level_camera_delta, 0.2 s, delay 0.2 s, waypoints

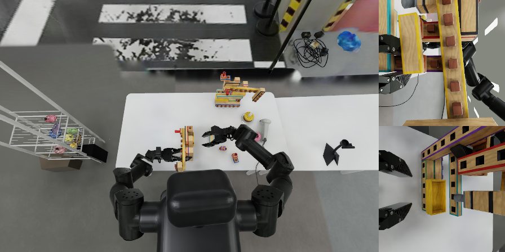R 90 1259 388, -70 71 0, 0 0 100, 54. L -2 1196 277, 100 0 2, 2 1 -100, 31. Camera 1337, -1 93 37, 100 1 0

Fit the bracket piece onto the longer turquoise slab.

R550500490500501499496 L500502499500500500469
